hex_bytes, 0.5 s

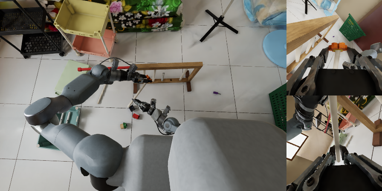R -61 1000 260, -82 6 57, 37 82 44, 15. L 39 892 362, 92 38 3, 29 -63 -72, 54. Camera 1201, 0 96 28, 100 0 0

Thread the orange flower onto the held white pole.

804802801800800800FFF7F98177AE7DE894828E11
